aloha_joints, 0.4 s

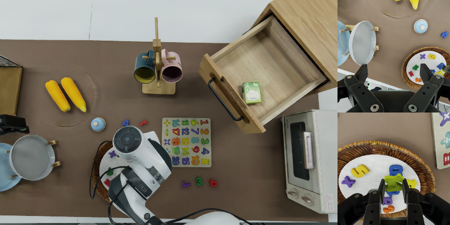R joints 33 28 15 -94 8 116 65, 411 116 77, -21 9 -97, -36 -93 -1, 33. L joints 1 -5 -2 -94 1 82 -19, 489 418 355, -10 1 -100, 35 -94 -4, 87. Camera 481 -15 859, 15 0 -99, 1 -100 0
[0.018, -0.094, -0.032, -1.642, 0.024, 1.434, -0.324, 0.99, 0.570, 0.480, 0.258, -1.649, 0.132, 2.021, 1.134, 0.37]

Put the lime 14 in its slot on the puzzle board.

[0.018, -0.094, -0.032, -1.642, 0.024, 1.434, -0.324, 1.00, 0.405, 0.283, 0.249, -1.932, 0.136, 1.999, 0.678, 0.00]
